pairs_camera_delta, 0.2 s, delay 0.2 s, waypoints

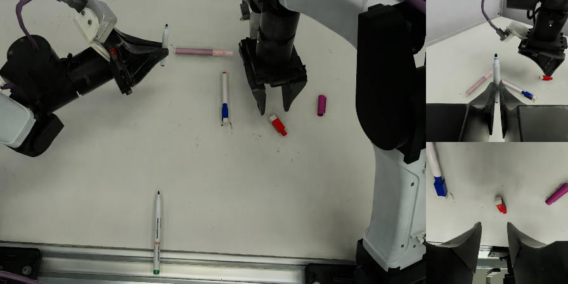R 104 -70 748, 2 48 88, 98 -18 8, 40. L -88 -152 700, 83 -53 19, 55 72 -41, 8. Camera 704, 1 -44 -90

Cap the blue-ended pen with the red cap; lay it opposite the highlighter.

R: position x=+6 y=+12 z=+16 rotation rx=+1.6 ry=-8.9 rz=-15.0 grip=+1 | L: position x=+6 y=+2 z=+3 rotation rx=-1.1 ry=+1.0 rz=+0.6 grip=-8
